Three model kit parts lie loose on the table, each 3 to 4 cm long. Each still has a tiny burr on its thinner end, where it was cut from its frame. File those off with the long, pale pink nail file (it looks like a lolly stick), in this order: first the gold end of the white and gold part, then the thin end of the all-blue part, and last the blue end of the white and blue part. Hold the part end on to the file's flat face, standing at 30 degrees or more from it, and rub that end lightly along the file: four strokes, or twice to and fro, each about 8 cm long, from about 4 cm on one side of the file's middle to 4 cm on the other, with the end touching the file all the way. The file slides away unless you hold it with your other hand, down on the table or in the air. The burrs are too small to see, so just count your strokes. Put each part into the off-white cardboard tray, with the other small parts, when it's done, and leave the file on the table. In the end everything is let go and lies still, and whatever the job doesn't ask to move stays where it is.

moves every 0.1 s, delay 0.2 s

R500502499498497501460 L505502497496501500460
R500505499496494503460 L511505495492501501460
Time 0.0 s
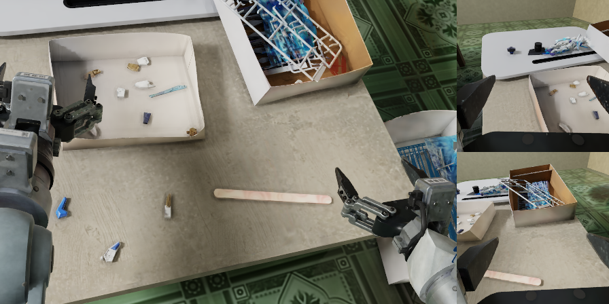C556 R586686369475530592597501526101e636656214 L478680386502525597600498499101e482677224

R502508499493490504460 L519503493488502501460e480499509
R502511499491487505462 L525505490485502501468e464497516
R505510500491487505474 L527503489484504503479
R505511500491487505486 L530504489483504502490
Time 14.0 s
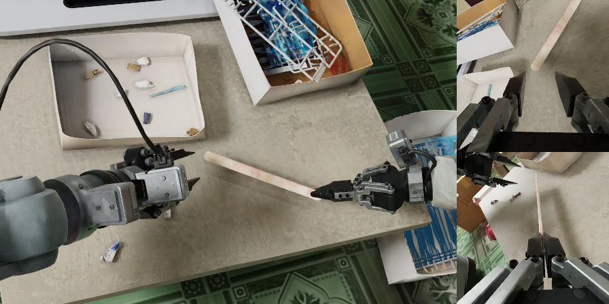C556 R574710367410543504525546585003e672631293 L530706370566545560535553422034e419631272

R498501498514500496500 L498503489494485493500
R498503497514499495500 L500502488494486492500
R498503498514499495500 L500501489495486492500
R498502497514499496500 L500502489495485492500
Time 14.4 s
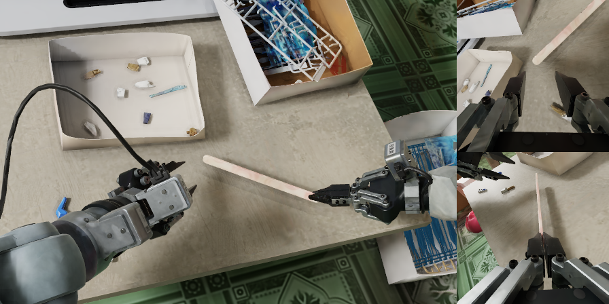C556 R574712366413548513528525593003e675627289 L528707367555543571557542430034e419635266

R498503496512499496500 L501501489495485492500
R498503497510500496500 L501502489494485492500
R498506498506500498500 L501501490494485492500
R499510497 L500501490495485492500
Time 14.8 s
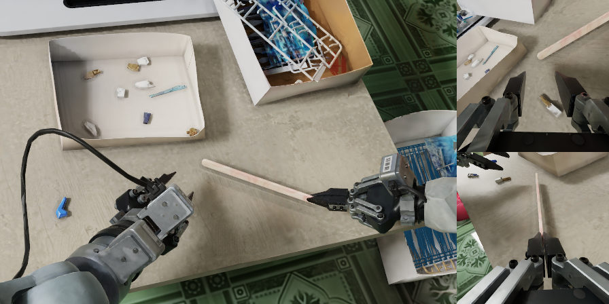C556 R574713366417550522528504596003e677625286 L527708363543543579576530443034e422640262

R500508499 L500501490495485492500e513521486
R500504500 L500502490495485492500e514522486
R500502501 L500501490495485492500
L500501491495486493500
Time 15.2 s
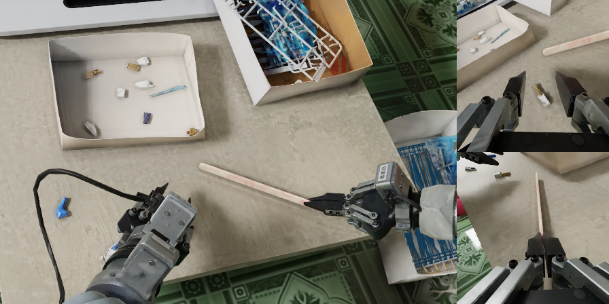C556 R573715366417550524528501596003e677626286 L525708360529545584590518460034e426647258

L502499494497492495500
L501500494497492495500
L497501494496488494500
L502500494497491495500
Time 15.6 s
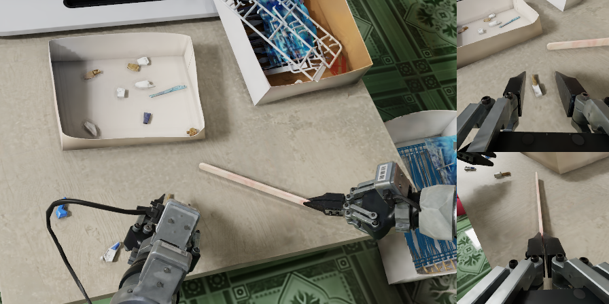C556 R573715366417550524528501596003e677626286 L524709357518548586597509475034e431653255

L502499495498493496500
L500500496498492496500
L502500497499496497500
L502500498
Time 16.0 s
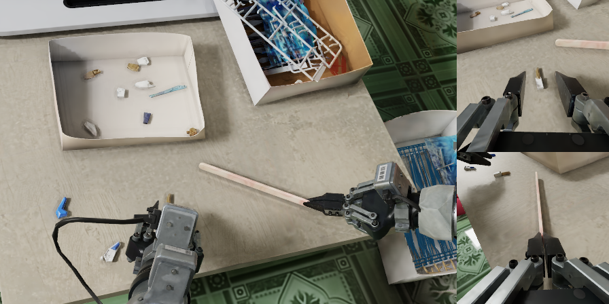C556 R573715366417550524528501596003e677626286 L523709355509551585599502488034e435657253

hold
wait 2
L500504503500496499500
L500509506500493499500
L500513506499493500500
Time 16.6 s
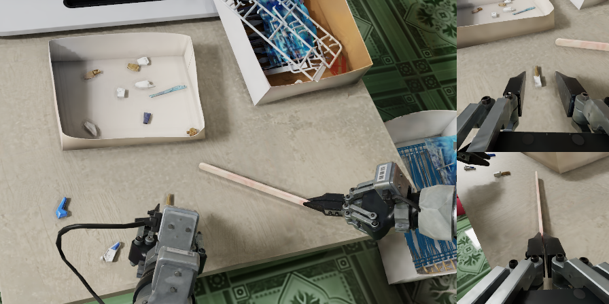C556 R573715366417550524528501596003e677626286 L523710355507551585600500491034e437659253

L498513506499494501500
L499511505500495500500
L499507503500497500500
L499507501
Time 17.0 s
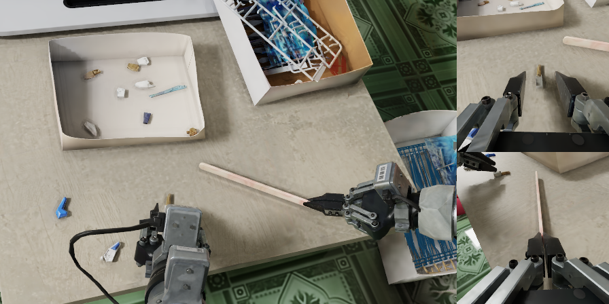C556 R573715366417550524528501596003e677626286 L523713357500552586600500500034e442664254

L500507502
L500509502
L500508501500499500500
L500506500e505504497
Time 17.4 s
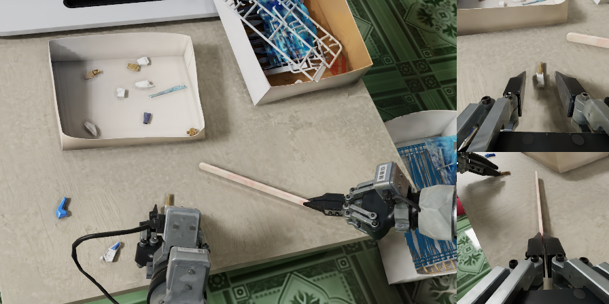C556 R573715366417550524528501596003e677626286 L523716358498552586600500502034e444665254

L501505500
L500504500500500500465
L500503500499500500465
L500503499499500500477
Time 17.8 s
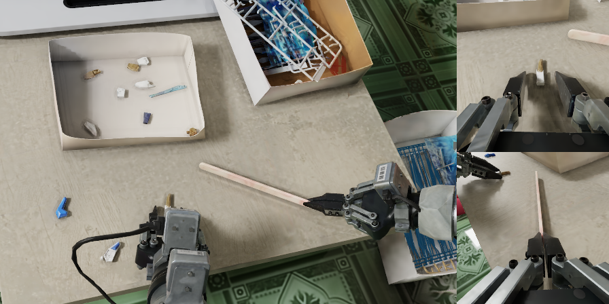C556 R573715366417550524528501596003e677626286 L523717359498551586600499503029e445666253

L500502499500500500494
L500502499500500501494
L500503499499500501494
L500502499
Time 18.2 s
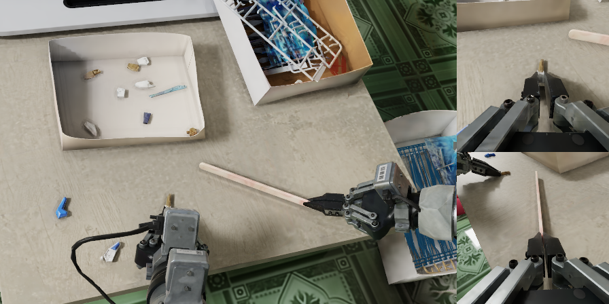C556 R573715366417550524528501596003e677626286 L523718359498551586600499503007e445666253

L500502499
L500502499
L500502499
L500502499
L500502499
L500502499
L500502499
L500502499
L500502499
L500502499
L500502499
L500502499
L502493500499503500494
L505484501499506500494
L513484505500512500494
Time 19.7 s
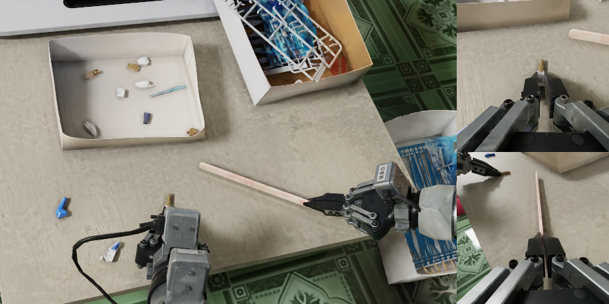C556 R573715366417550524528501596003e677626286 L523718359498552585600500502007e444665253

L521487511500516500494
L522494512499517500494
L523495513499517500494
L520497512500515501494
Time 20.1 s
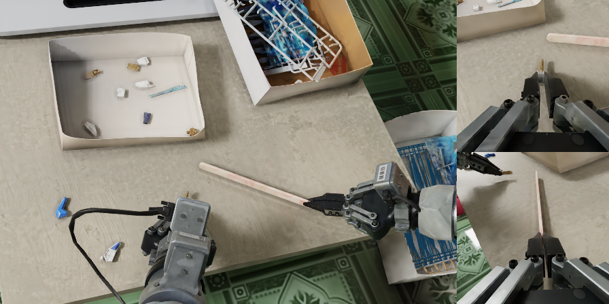C556 R573715366417550524528501596003e677626286 L530715360514554583599500483007e439661257

L516498512500513501494e496494512
L510499508500508501494
L503498510501503501494
L506498510501503500494
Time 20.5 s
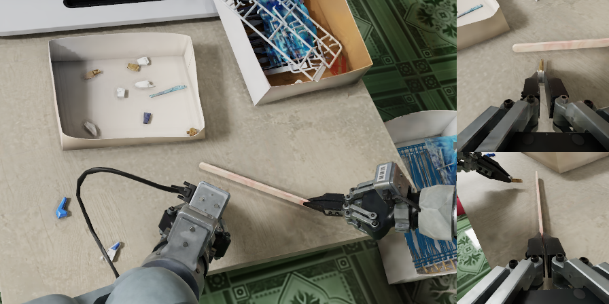C556 R573715366417550524528501596003e677626286 L539715363531556577593499463007e437658263

L507498510501503500494
L504498507
L503498506
L504499507
